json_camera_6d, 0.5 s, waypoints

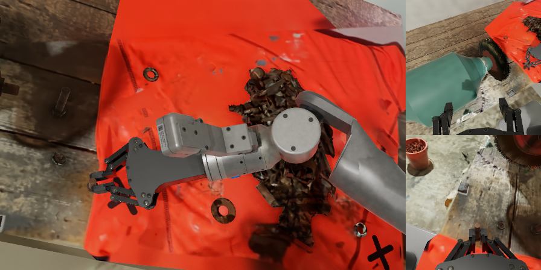R -133 61 717, -97 22 10, -19 -95 25, 8. L -327 -32 382, 14 -33 93, 82 56 8, 72. Camera 727, 38 -41 -83
{"right": {"position": [-0.133, 0.061, 0.717], "rotation": [-0.148, -0.226, -0.963, -0.191, -0.949, 0.252], "gripper": 0.008}, "left": {"position": [-0.327, -0.032, 0.382], "rotation": [0.554, -0.756, -0.350, 0.822, 0.565, 0.080], "gripper": 0.072}}

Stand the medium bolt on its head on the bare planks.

{"right": {"position": [-0.174, 0.076, 0.720], "rotation": [0.063, -0.391, -0.918, -0.169, -0.911, 0.376], "gripper": 0.003}, "left": {"position": [-0.327, -0.032, 0.382], "rotation": [0.553, -0.756, -0.350, 0.822, 0.564, 0.080], "gripper": 0.072}}
